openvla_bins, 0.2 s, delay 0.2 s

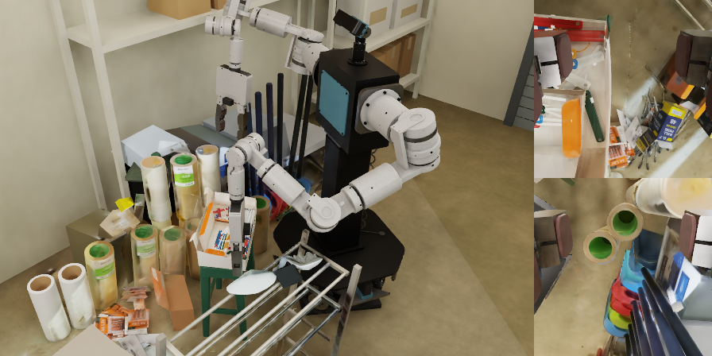R -153 -191 2119, -9 84 53, -79 -39 48, 101. L -101 302 1802, -1 82 57, -7 57 -82, 101. Camera 1756, 0 -83 -56

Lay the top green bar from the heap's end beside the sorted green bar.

128 128 128 128 128 128 254 132 127 128 131 129 127 252
